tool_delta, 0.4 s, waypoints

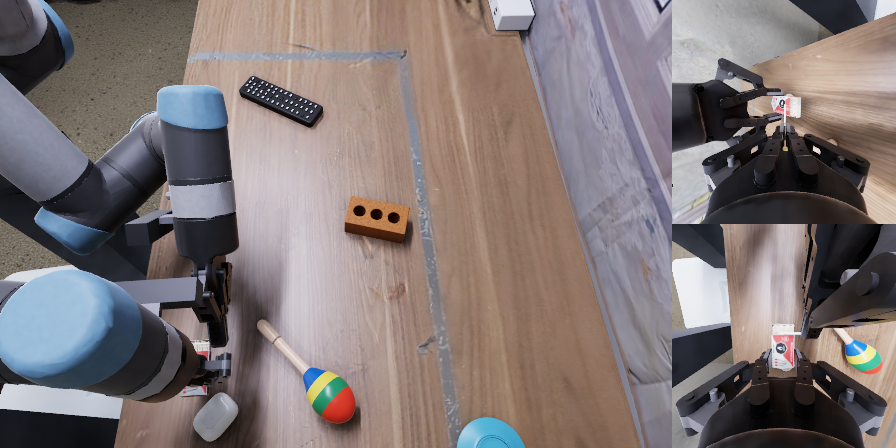R -187 576 69, -1 100 0, 100 1 7, 34. L -157 561 125, 5 62 -78, -4 79 62, 2. Camera 668, -1 90 45, 100 1 0

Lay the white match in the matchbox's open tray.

R500500500500500500499 L505511505500500500501
